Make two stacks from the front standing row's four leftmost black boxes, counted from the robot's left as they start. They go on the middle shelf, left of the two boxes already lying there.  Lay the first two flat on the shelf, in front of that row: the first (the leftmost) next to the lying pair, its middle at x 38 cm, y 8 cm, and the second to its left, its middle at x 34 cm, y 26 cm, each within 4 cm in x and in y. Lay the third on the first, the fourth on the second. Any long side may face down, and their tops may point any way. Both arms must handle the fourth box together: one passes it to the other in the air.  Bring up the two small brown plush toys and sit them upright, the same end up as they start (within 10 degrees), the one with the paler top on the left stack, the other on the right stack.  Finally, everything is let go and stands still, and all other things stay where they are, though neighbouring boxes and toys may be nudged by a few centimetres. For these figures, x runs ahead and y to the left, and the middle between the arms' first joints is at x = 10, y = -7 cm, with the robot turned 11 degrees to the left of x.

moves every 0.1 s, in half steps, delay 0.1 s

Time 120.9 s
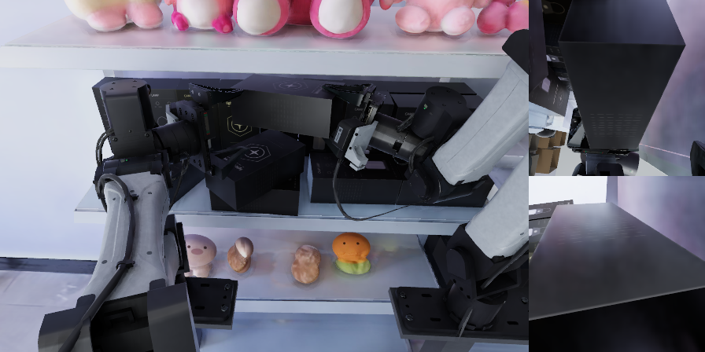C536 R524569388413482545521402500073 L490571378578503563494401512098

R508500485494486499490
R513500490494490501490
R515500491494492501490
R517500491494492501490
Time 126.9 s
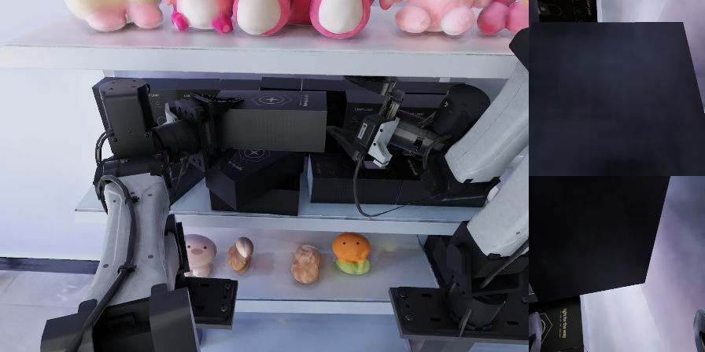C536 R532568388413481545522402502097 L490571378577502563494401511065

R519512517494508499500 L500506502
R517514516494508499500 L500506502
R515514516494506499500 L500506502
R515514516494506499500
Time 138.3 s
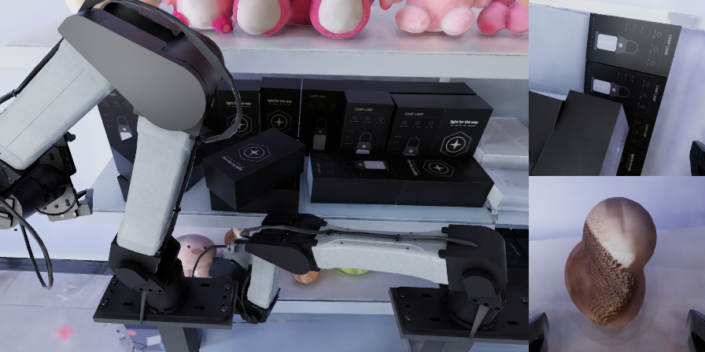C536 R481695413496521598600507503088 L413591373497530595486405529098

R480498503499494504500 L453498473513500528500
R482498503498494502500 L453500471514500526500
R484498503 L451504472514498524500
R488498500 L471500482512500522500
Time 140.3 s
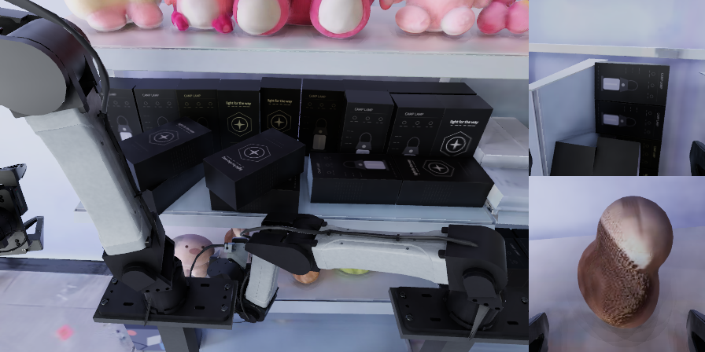C536 R479695413493522597600508506088 L397598362489521597497402521098

L504498499
L504500499
L504502499
L504502501
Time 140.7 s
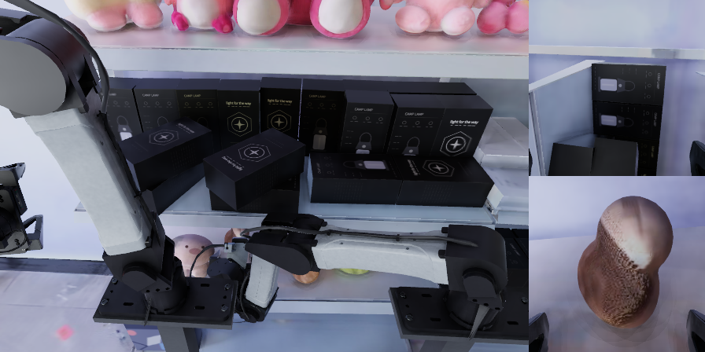C536 R479695413493522597600508506088 L397597362488520597498402520098

L504504499
L504502501
L504502501
L504502501
L504502501
L504502501
L504502501
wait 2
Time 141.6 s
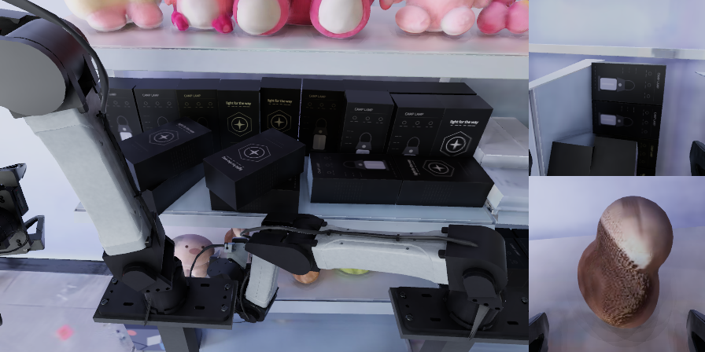C536 R479695413493522597600508506088 L398597362488520597496402520098

hold
hold
R499502508500502500500
R499504518
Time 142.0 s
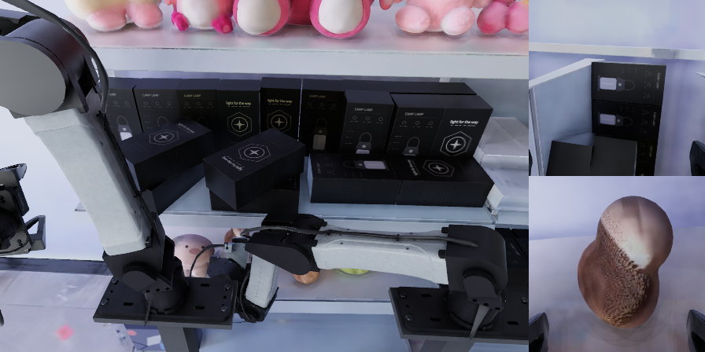C536 R479695413493523597600507506088 L398598362488520597496402520098

R496502527502504502500
R501506532504506501500
R509516521
R517526516499504496500
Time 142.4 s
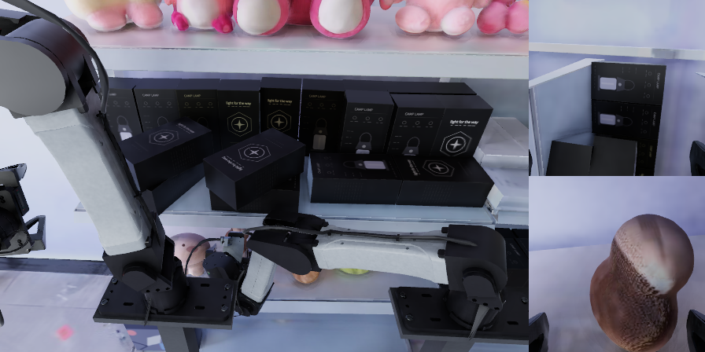C536 R476693418494520598599510504088 L398598362488520597496402520098

R518524513499504496500
R515520518
R513518518502506500500
R511518518
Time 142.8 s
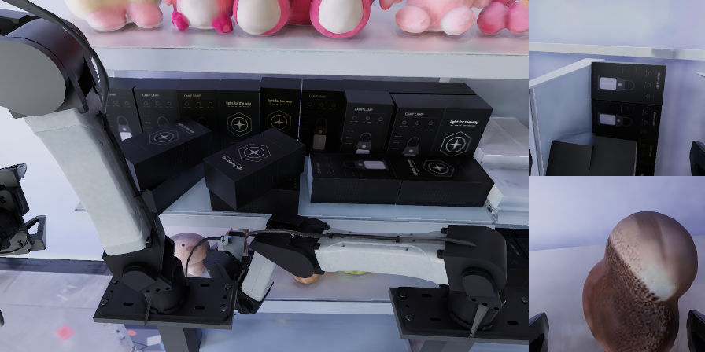C536 R476694420496520598600509502088 L398598362488520597496402520098

R513518516
R516518512
R515516508
R515516504
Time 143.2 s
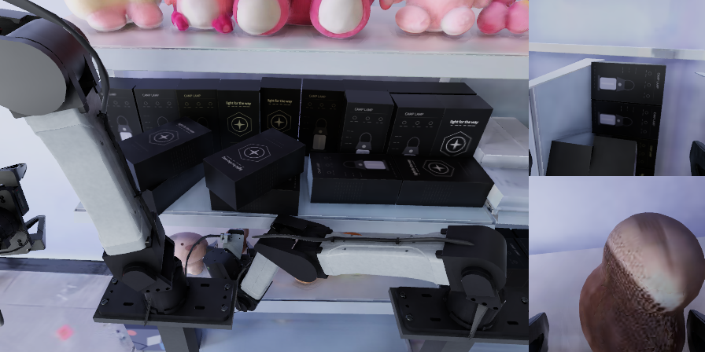C536 R476694422497520598600509501088 L398597362488520597496402520098

R512516502
R512516502
R514516502
R514514500
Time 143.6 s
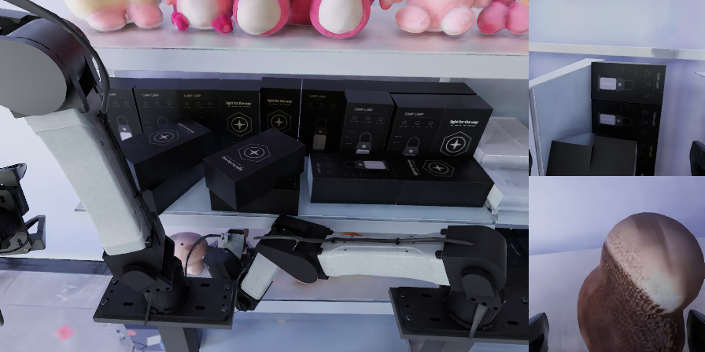C536 R477695423497520598600509501088 L398597362488520597496402520098

R508510499
hold
hold
hold
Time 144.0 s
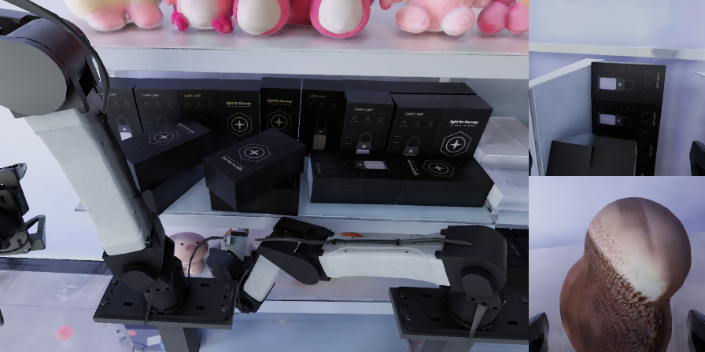C536 R478697422498520598600508501088 L398597362488520597496402520098

hold
R498498500500502500495
R498498500500502500495
R500498500500502500495
R502500498500502500495
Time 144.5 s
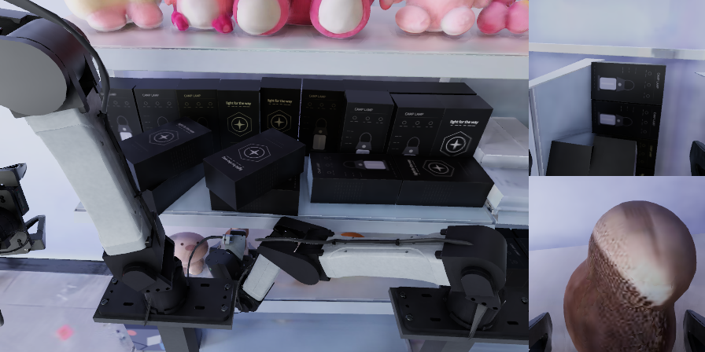C536 R478696423498520598600508501082 L398597362488520597496402520098

R502500498500502500495
R502502498500500500495
R502500498500500500495
R500502498500500500495
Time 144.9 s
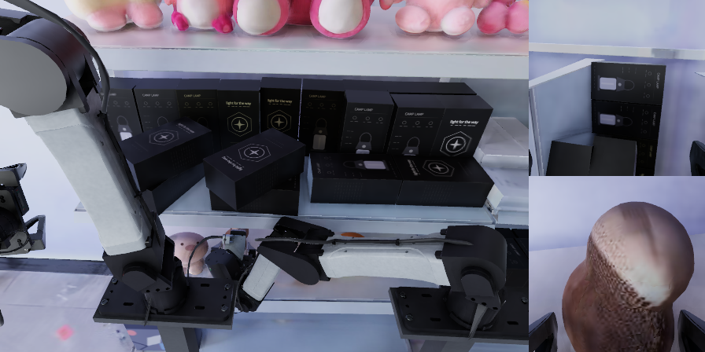C536 R478696423498520598600508500075 L398597362488520597496402520098

R500502498500500500495
R500500500500500500495
R500500500500500500495
R500502500500500500495
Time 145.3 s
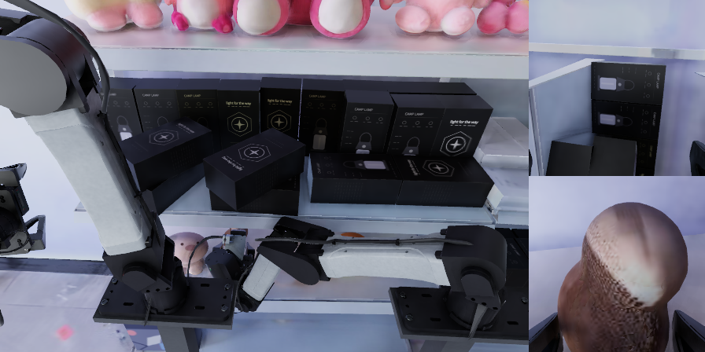C536 R478696423499520598600508500068 L398597362488520597496402520098

R500502500500500500495
R500502500500500500495
R500500500500500500495
R500500500500500500495
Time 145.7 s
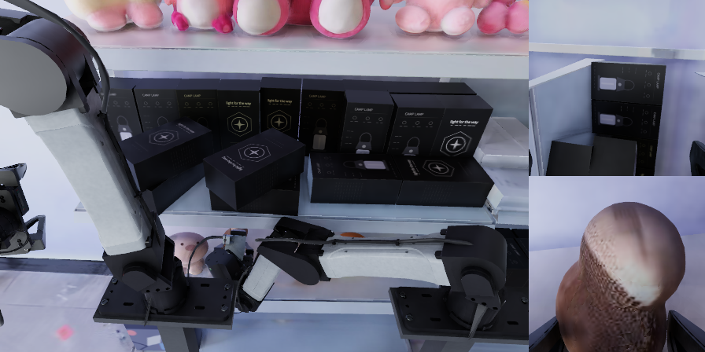C536 R478696423499520598600508500062 L398597362488520597496402520098

R500500500500500500495
R500500500500500500495
R500500500500500500495
R500500500500500500495
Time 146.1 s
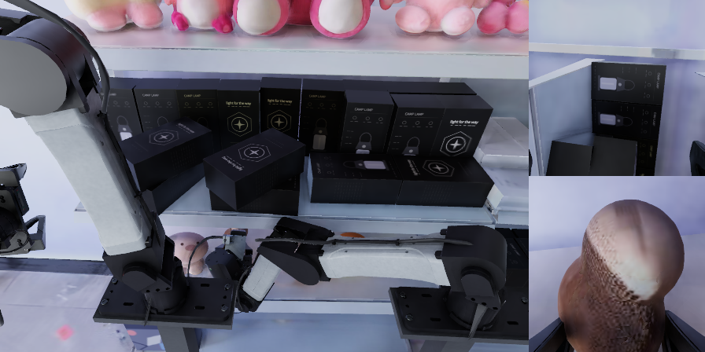C536 R478696423499520598600508500055 L398597362488520597496402520098

R500500500500500500495
R500500500500500500495
R500500500500500500495
R500500500500500500495
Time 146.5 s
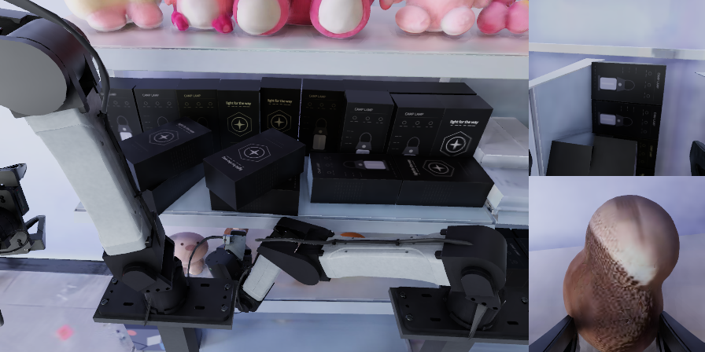C536 R478696423499520598600508500048 L398597362488520597496402520098

R500500500500500500495
R500500500500500500495
R500500500500500500495
hold
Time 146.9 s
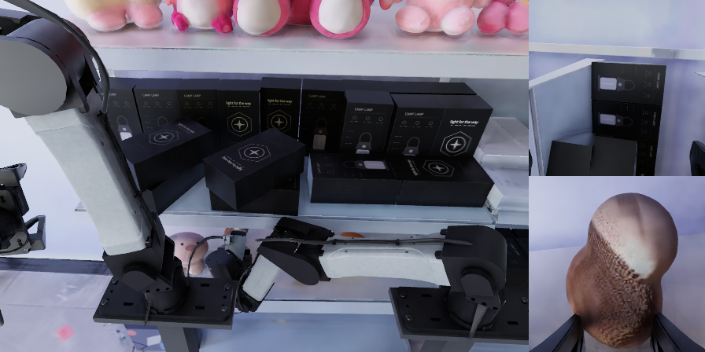C536 R478696423499520598600508500041 L398597362488520597496402520098

hold
hold
hold
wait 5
R493494483498496502500
